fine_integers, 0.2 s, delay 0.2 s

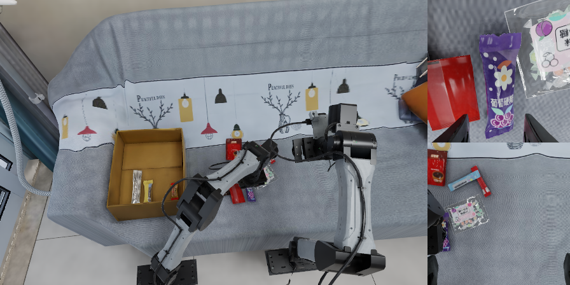R 273 -271 303, 48 1 -88, 2 -100 -1, 98. L 274 -103 60, -1 0 -100, 9 -100 0, 43. Camera -89 48 985, 53 -3 -85, -10 -99 -3
27314,-27113,30330,-30344,-215,-7683,9820,27384,-10258,5963,-31345,-1415,132,4321

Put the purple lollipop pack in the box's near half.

27302,-27111,30340,-30341,-206,-7686,9820,26828,-10778,5628,-31329,-1438,122,4292
